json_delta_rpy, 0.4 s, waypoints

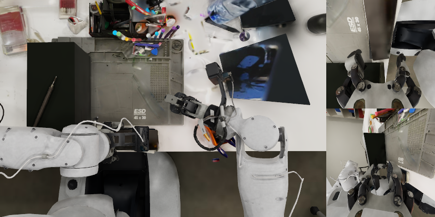R 343 -229 175, 37 82 -44, -10 -43 -90, 36. L 221 -64 78, 0 -14 -99, -100 -2 0, 90. Camera 288 -202 861, 4 -1 -100, 1 -100 1

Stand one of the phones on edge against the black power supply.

{"right": {"position": {"x": -0.1, "y": -0.2, "z": 0.0}, "grip": 0.29}, "left": {"position": {"x": -0.6, "y": 0.8, "z": -31.4}, "rotation": {"roll": 0.2, "pitch": 0.0, "yaw": -0.1}}}
